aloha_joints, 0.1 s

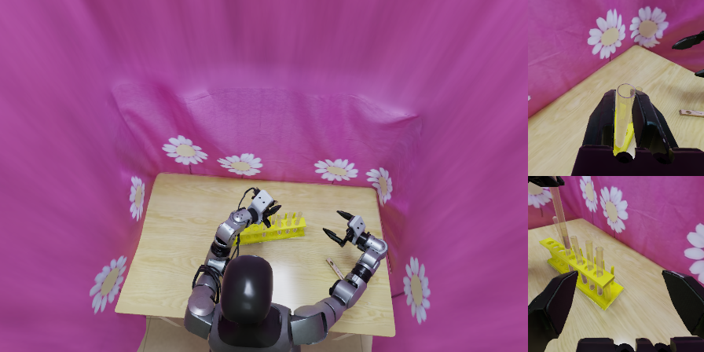R joints -48 -43 -30 47 7 3 92, 358 -249 192, 59 78 -19, 80 -61 -2, 82. L joints -73 10 -6 -10 -22 83 -18, 376 -49 253, 59 -71 -38, -76 -64 2, 14. Camera -97 -26 1172, 54 3 -84, 7 -100 1
[-1.266, 0.169, -0.103, -0.175, -0.378, 1.454, -0.322, 0.17, -0.842, -0.745, -0.532, 0.829, 0.128, 0.046, 1.605, 1.00]

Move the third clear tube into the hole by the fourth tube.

[-1.130, 0.128, -0.146, -0.254, -0.321, 1.357, -0.234, 0.00, -0.842, -0.745, -0.532, 0.829, 0.128, 0.046, 1.605, 1.00]
